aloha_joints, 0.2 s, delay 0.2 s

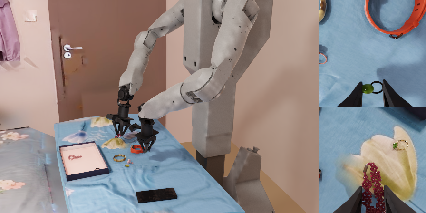R joints -39 -46 85 93 -79 -39 -26, 467 -142 61, 24 16 -96, 54 -84 -1, 28. L joints 49 39 -100 -95 65 54 -10, 387 74 55, 0 -10 -99, -88 -48 5, 26. Torso joints -132. Base. Camera 885 1667 885, -31 -89 -34, -94 33 0
[0.852, 0.682, -1.749, -1.663, 1.135, 0.951, -0.182, 0.28, -0.685, -0.809, 1.492, 1.632, -1.383, -0.688, -0.461, 0.32, -0.132, 0.000, 0.000, 0.000]

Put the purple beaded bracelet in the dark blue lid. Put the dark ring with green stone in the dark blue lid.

[0.866, 0.600, -1.584, -1.456, 1.286, 0.928, -0.271, 0.24, -0.738, -0.647, 1.405, 1.382, -1.499, -0.722, -0.512, 0.26, -0.132, 0.000, 0.000, 0.000]
